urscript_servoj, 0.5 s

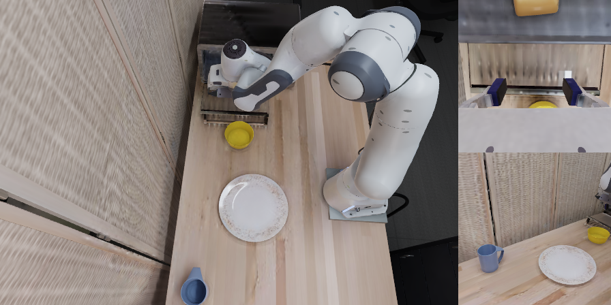R joints -31 18 -7 -131 -16 154 -70, 434 -351 137, 0 -20 -98, -100 -3 0, 78. Camera 408 351 1084, 3 -42 -91, -100 -6 0
servoj([-0.5332, 0.3066, -0.1272, -2.2802, -0.2842, 2.6962, -1.2205])
rq_move(3)

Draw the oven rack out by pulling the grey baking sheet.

servoj([-0.5919, 0.3191, -0.1264, -2.1756, -0.2266, 2.6199, -1.3376])
rq_move(1)
